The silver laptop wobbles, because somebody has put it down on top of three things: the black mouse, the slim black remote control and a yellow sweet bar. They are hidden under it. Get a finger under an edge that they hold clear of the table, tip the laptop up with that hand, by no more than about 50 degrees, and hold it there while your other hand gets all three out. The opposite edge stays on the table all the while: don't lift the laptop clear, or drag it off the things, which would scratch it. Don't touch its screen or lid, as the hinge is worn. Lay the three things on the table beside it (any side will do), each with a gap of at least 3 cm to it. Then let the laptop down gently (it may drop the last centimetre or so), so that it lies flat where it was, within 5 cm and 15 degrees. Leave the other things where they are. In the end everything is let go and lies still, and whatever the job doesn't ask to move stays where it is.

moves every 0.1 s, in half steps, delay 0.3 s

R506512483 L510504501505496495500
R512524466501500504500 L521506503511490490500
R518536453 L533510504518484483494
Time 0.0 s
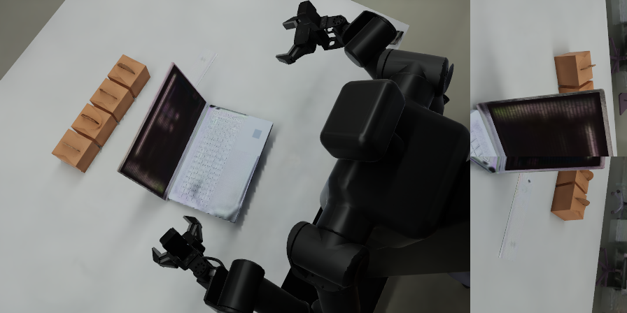C573 R529777425419556518521499598107e630772367 L452783284442558557569497573107e555771225

R523544448499500504500e561464433 L539510505523480479495
R523542446e569452440 L541512504523478479492e543510551
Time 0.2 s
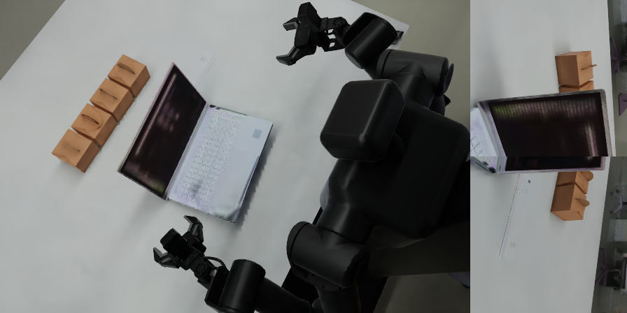C573 R529778423419555518521499598107e631772364 L453783284442558557567494574107e556771227

R529550448498502500500 L541510504523478479495e545504546
R523546446498500502500 L544516498523478477493
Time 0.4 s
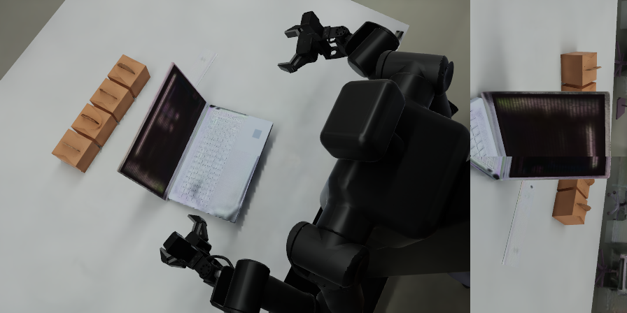C573 R530781419417553518521499598107e636769357 L457785284443558558562484577104e560773232

R523548444498500502500e558442464 L544514500523478479500
R523546446499500504500e562438481 L544518494521478477494
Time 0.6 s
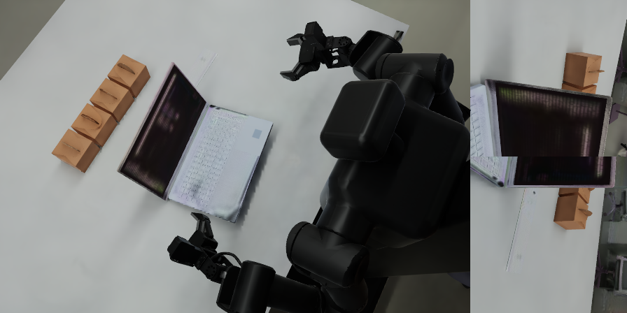C573 R532785414416552519521499598107e642765351 L461786286443557559554472579100e564774237

R526548442 L548524493521478475500
R527548444498500500500 L546522496523478477494e565448457
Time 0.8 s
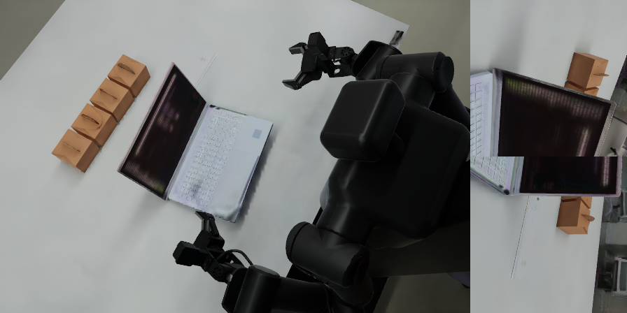C573 R534788409415550519522499598107e646761345 L466786287443556560546461580096e569773239

R523544446501500504500e537452493 L551526501523480475495e563442459
R523546444499500504500e540454511 L553528503523482473493
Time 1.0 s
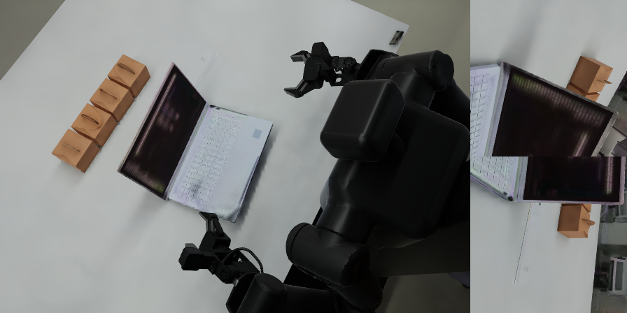C573 R536792404414548519522499598107e652755343 L470787287442555560536451579093e575769236

R524548442 L553526505523482475495
R520546443498500502500 L549524505523480475493e551438471
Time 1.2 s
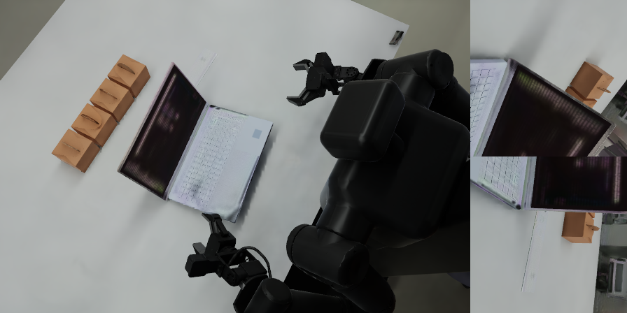C573 R538796399414546520522499598107e655751341 L474789287442554560525441577089e581764232

R517544445e518478514 L552528509523480475495e544438470
R511546444499500504494e516488530 L552530511523482475494
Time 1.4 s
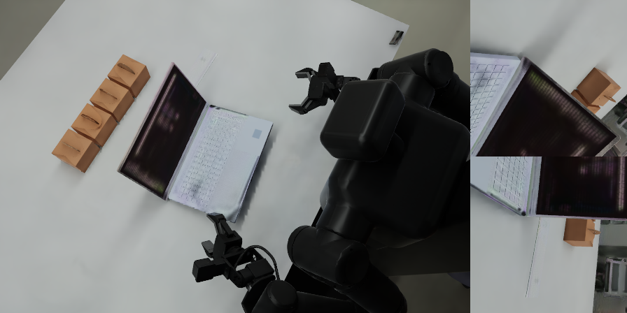C573 R540800394413545520522499598107e658747341 L478791287442554561515433573085e587759230

R504544441499498504494 L552530513525482474500
R496546444499500504489 L546528514525480476494e528454486
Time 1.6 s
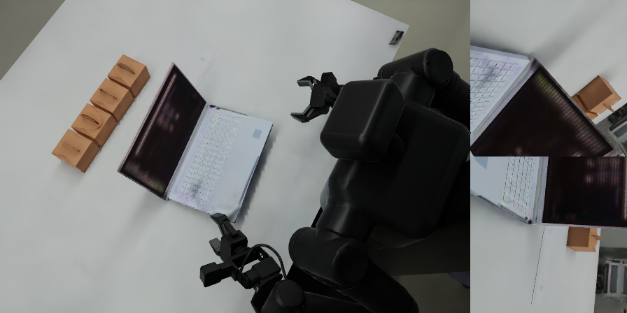C573 R541804389412543521523499597107e660745341 L483792288442553561504426568081e591754227

R487540449499500506492e494520527 L549532516523480475495e522456483
R484532460501500504490e496520545 L549532518523482475493
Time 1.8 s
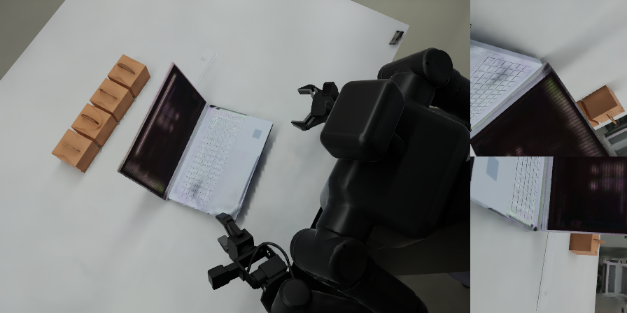C573 R542808383412542521522499597104e661744343 L487795289442553562493421561078e595749226

R485526464500496502494 L543530516521482477500
R484518472501498504493 L534526513518484481495e509478491
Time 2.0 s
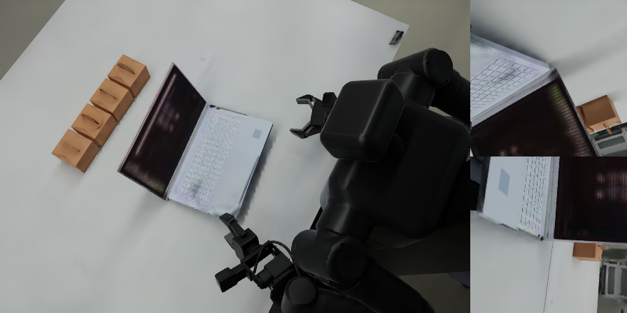C573 R542812378411540521523500597098e660745343 L491798290441552562482417553075e598745225

R487518480500500502495e491516523 L532522514516488484500e502480484
R489514481500500502494e494514533 L528518512512492486500
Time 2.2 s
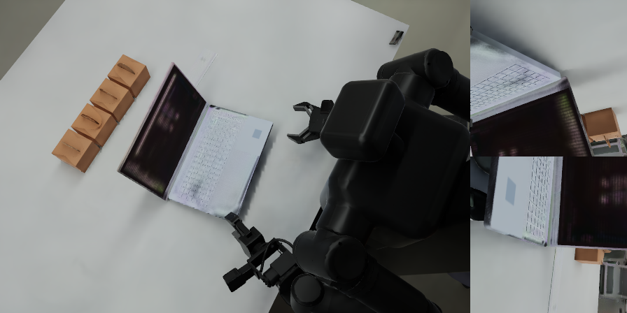C573 R540815374411539521523500597093e660747347 L495801291442552562472415545071e600742225

R489510481 L523516509511492488500
R492510485 L517512506511492490500e493488479
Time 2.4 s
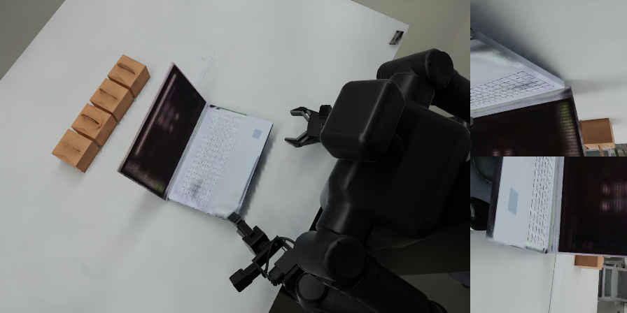C573 R539817372410539521523500597089e659748348 L498803293441552562464414537068e601740225

R492508489 L515512506509492493500e485488466
R493508491500500502500e495510521 L517512508507496493500
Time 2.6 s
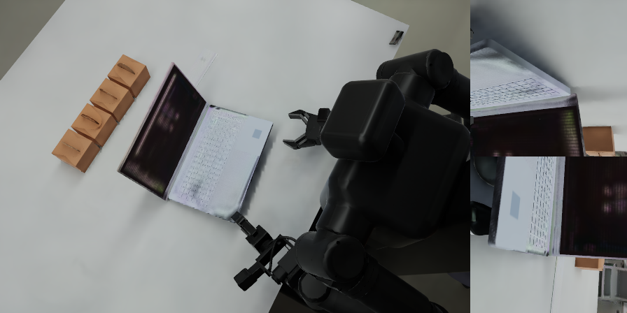C573 R538818370410538521523500597086e658750350 L501804294442552563460415533067e601739224

R495506491e496510527 L517510508507496493500
R497504492 L508506503503496495500e482494472
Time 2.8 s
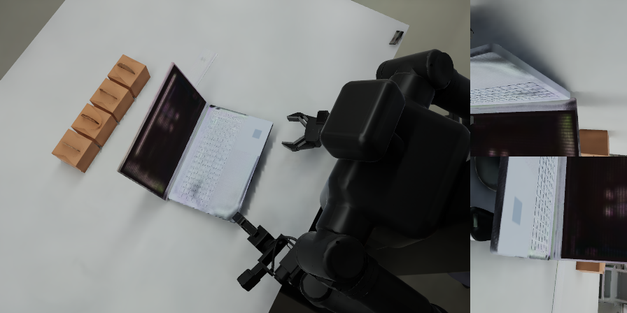C573 R537819369410538521522500597085e658751351 L502805294441551562456415528067e601738223

R495504493500500502495 L506506503503496495495e475492463
R495506495500500502495 L513504508505500495500
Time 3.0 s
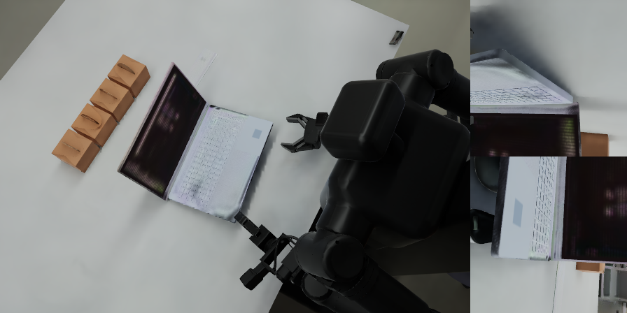C573 R537820368410537521523500597085e657751352 L503806295441551563454415525067e600737220

R495506493500500502495 L513506506505498495500
R495504493e496506515 L510508503503496495500e480496474
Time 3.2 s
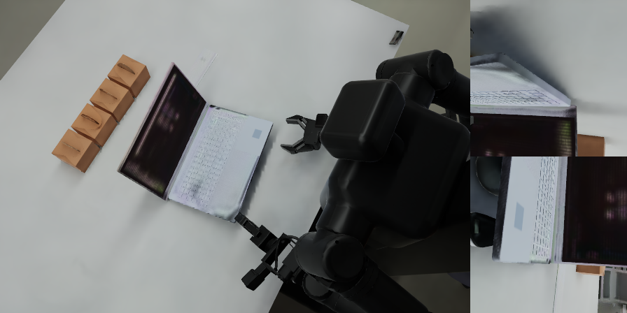C573 R537820367409537521522500597084e657752353 L504807294440551562452415523067e598737219

R497504496e498504516 L506506501e480496474
L509502505
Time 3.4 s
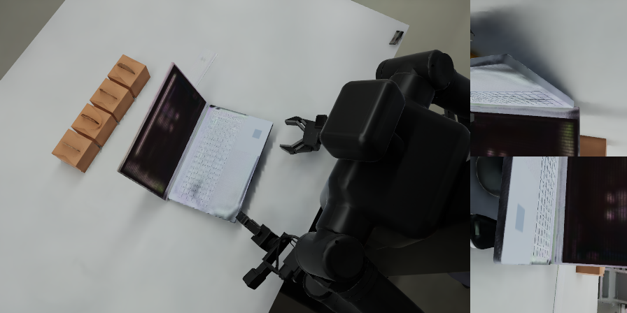C573 R536821367409536521522500597081e656753353 L505807295441550563451416522063e597736216

L505500503
hold
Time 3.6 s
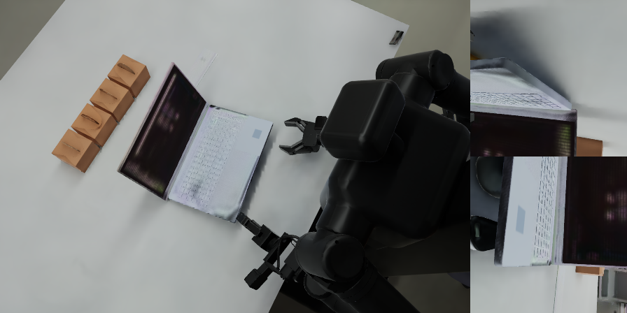C573 R536822366409536521523500597079e656753354 L505808295440551562450416520063e596736215

hold
hold
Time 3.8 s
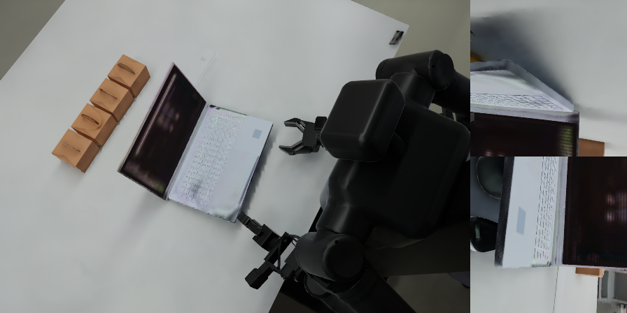C573 R536822366409536521523500597079e656753355 L506808295441551562449416520063e595736213

hold
L486512514
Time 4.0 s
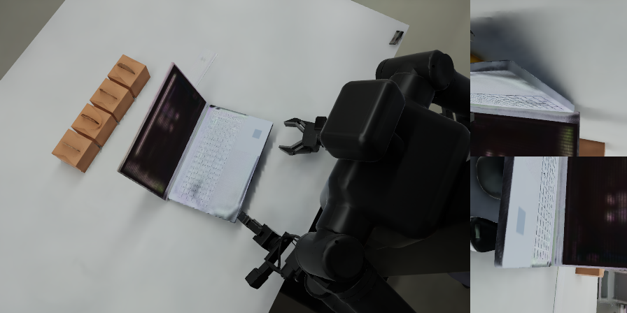C573 R536822366409536521522500597079e656753355 L506808296441551562449416520063e595736214

L474524528
L461530540e452564501
L459532542e441564498
L464528543
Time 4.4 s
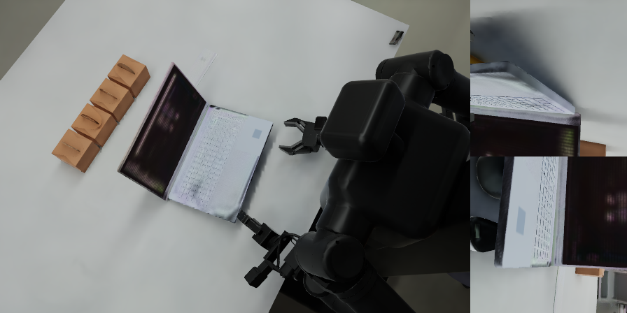C573 R536822366409536521522500597079e656753355 L505810297441551562449416520063e593739214

L467526539
L470522532
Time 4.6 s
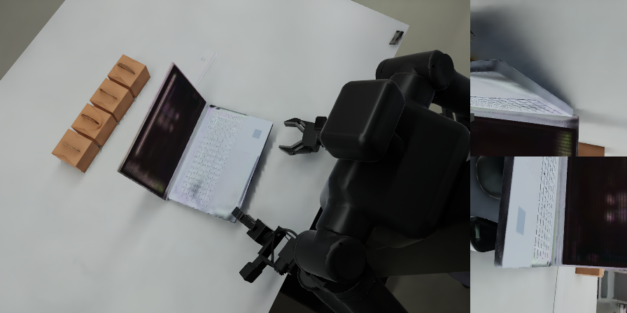C573 R536822366409536521522500597079e656753355 L501813301440551562449416520063e589745215

L472522530e458538506
L480508519e460522491
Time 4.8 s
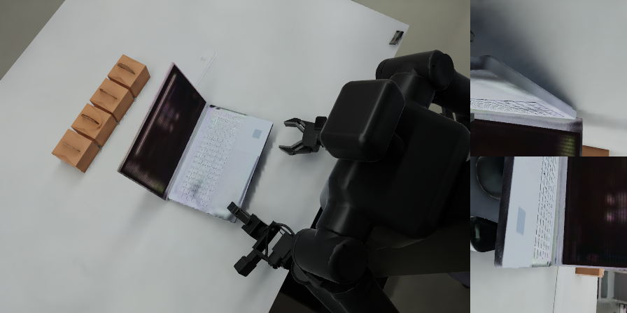C573 R536822366409536521522500597079e656753355 L497816305441551562449416520063e585750216

L490494514
L495480507
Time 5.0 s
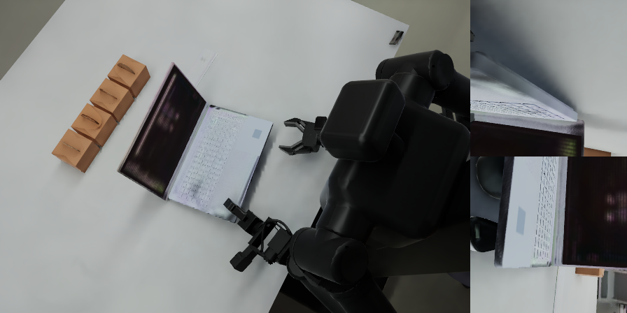C573 R536822366409536521522500597079e656753355 L494819308441551562449416520063e582754218

L494472503
L490462503500500498500
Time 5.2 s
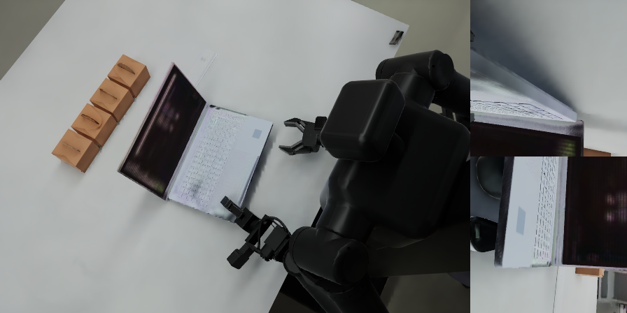C573 R536822366409536521522500597079e656753355 L493819309440551562449416520063e579756217

L484456504499500496500e482498484
L475444507e478502485
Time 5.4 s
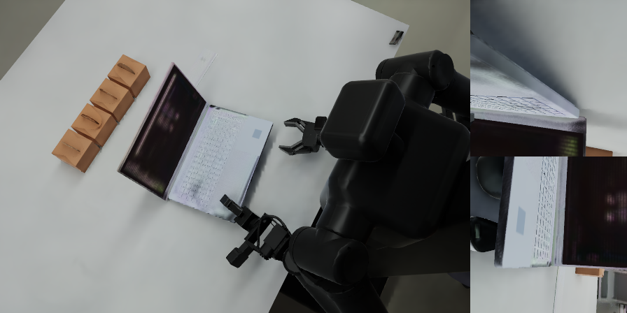C573 R536822366409536521522500597079e656753355 L493817310441551563449416520063e579756217

L475444509500502500500
L475450511
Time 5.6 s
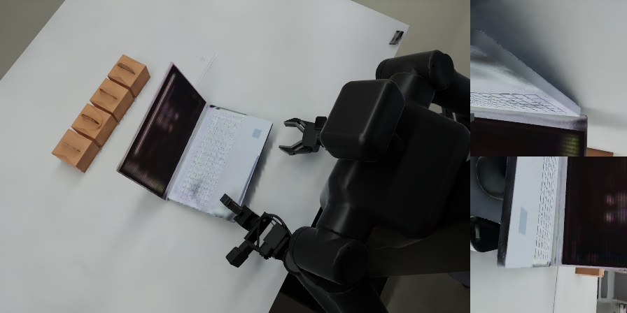C573 R536822366409536521522500597079e656753355 L492814310442553562447418521063e578756216

L475456511502500500500
L479466509
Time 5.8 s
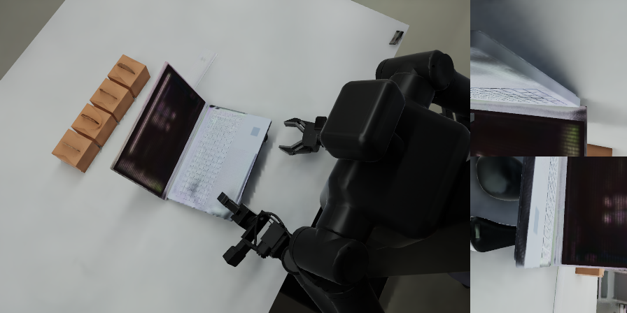C573 R536822366409536521522500597079e656753355 L491810310443554562446419521063e576756215

L481466507
L486478504
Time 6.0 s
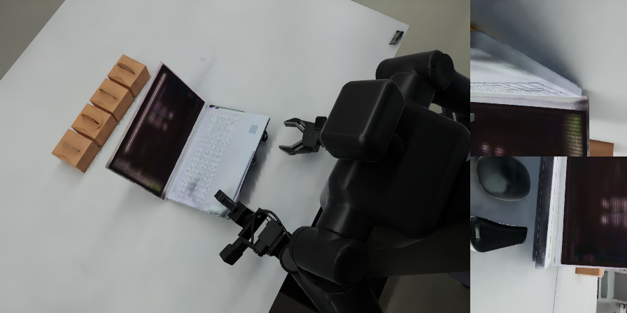C573 R536822366409536521522500597079e656753355 L489806311444555562445419522063e575756215

L490488503
L494494501
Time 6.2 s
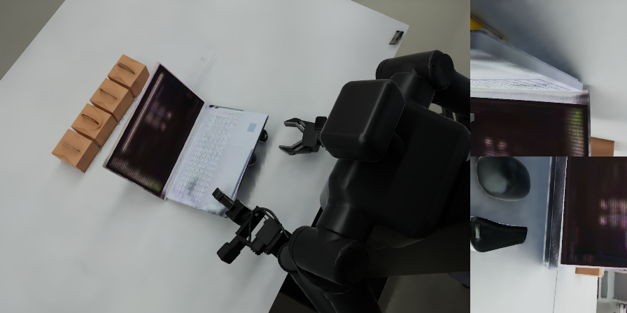C573 R536822366409536521522500597079e656753355 L487803312444555562445420522063e575757215

L494494501
L496496501
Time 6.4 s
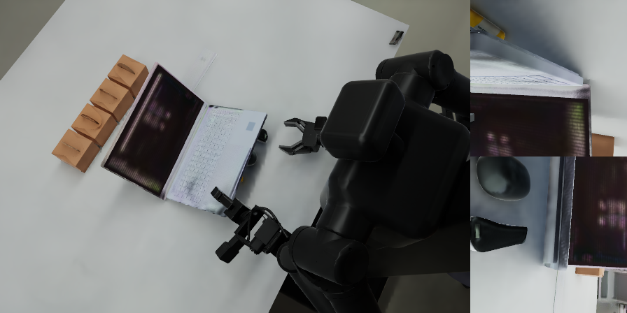C573 R536822366409536521522500597079e656753355 L487802312444555562445419521063e574758216

L496496501
L496496501
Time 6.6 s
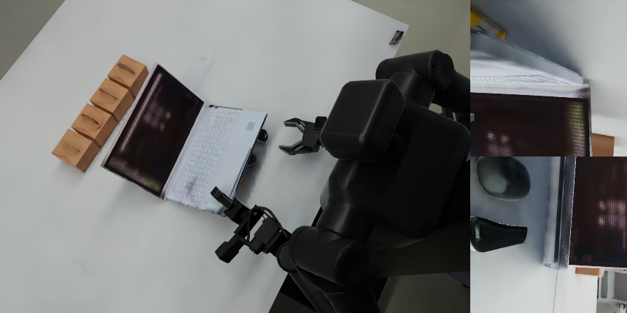C573 R536822366409536521522500597079e656753355 L486802312444555562445419521063e574758216

L496496501
L498496500
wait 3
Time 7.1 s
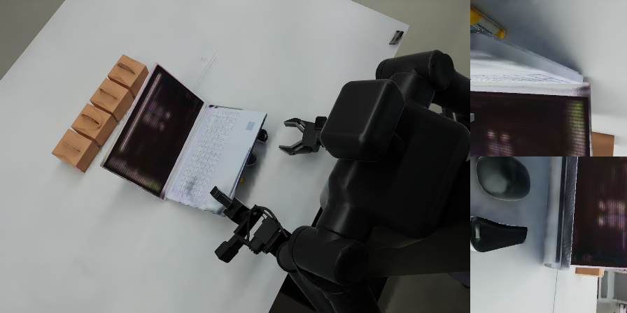C573 R536822366409536521522500597079e656753355 L486802313444554562445419521063e574758216

hold
R478506505
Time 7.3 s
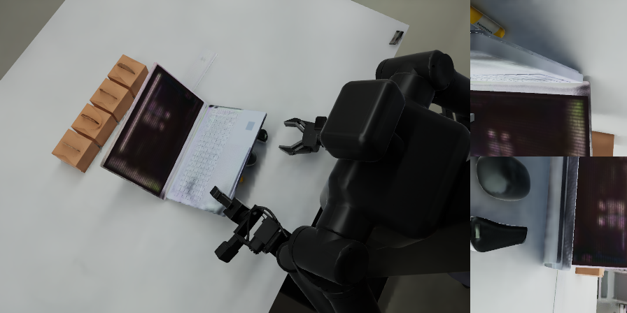C573 R536822366409536521522500597079e656753355 L486801313444554562445419521063e574758216

R457512510
R441516512500502500500
R439516512
R459508508e470526518
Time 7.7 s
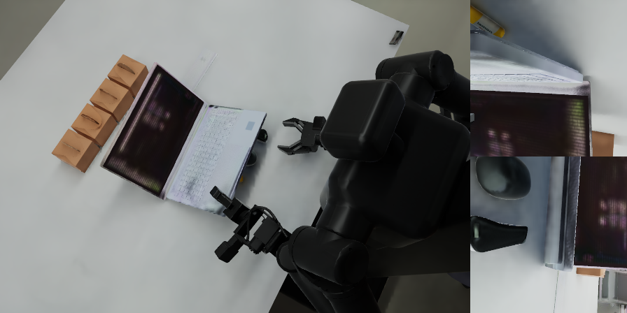C573 R533823367409536521522500597079e654755355 L486801313443554562446419521063e574758216

R467508509e475522524
R469512506
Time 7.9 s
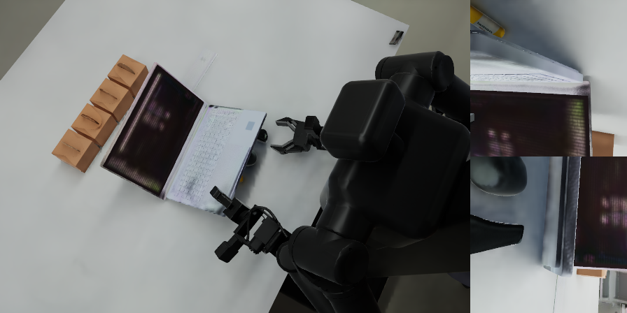C573 R528825368410537522523499597079e650759355 L486801313443554562446419521063e574758216

R467510507
R476506503
